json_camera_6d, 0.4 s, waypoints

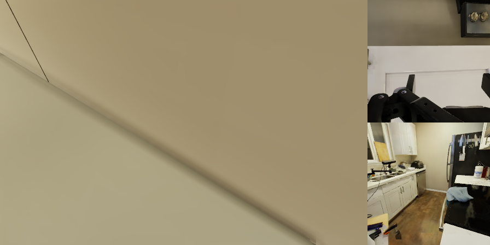R -568 -119 909, -37 91 -17, 87 28 -40, 88. Camera 1119, 0 -75 -66
{"arm": {"position": [-0.568, -0.119, 0.909], "rotation": [0.319, 0.294, 0.901, 0.872, 0.280, -0.401], "gripper": 0.088}}

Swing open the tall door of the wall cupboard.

{"arm": {"position": [-0.709, -0.183, 0.940], "rotation": [0.288, 0.422, 0.860, 0.791, 0.402, -0.462], "gripper": 0.088}}
